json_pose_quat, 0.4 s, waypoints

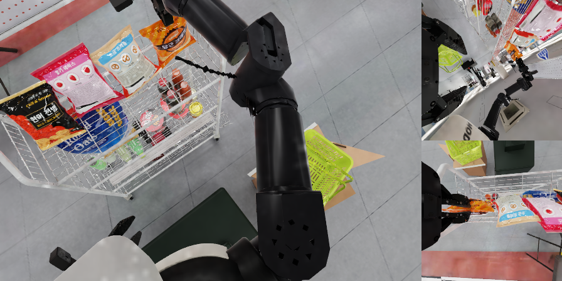R 632 -395 198, 14 -1 -99, 99 -8 14, 11. L 209 13 114, 21 -98 4, -57 -9 82, 94. Camera 121 -172 936, 18 -14 -97, -62 -79 0
{"right": {"position": [0.632, -0.395, 0.198], "rotation": [0.050, 0.733, 0.676, 0.047], "gripper": 0.011}, "left": {"position": [0.209, 0.013, 0.114], "rotation": [0.660, 0.680, -0.137, 0.289], "gripper": 0.094}}

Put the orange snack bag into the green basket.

{"right": {"position": [0.613, -0.385, 0.236], "rotation": [0.051, 0.734, 0.676, 0.049], "gripper": 0.001}}
